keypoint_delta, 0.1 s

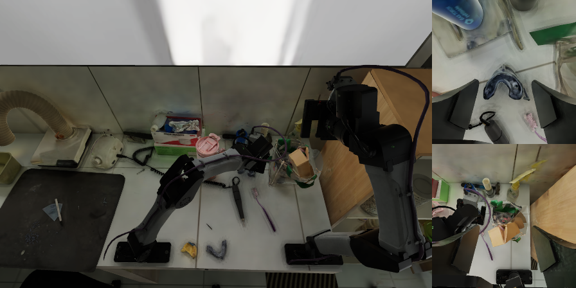R 294 533 430, 2 55 83, 100 -1 -2, 87. L 136 903 514, 18 79 58, 95 1 -30, 86. Camera 956, -1 82 57, 100 1 0

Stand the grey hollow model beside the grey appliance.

R500500500 L498517501505502493498502500
